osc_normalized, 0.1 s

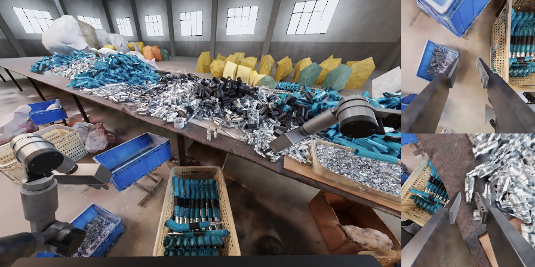R 581 -300 50, 43 26 -86, 50 -87 0, 23. L 474 394 -54, 28 0 -96, 0 -100 0, 27. Base. Camera 137 0 441, 83 -1 -56, -1 -100 1

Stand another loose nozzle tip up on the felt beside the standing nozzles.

[-0.003, 0.001, -0.003, 0.005, 0.006, -0.018, 0.48, 0.000, 0.000, 0.000, 0.000, 0.000, 0.000, 0.40, 0.000, 0.000, 0.000]
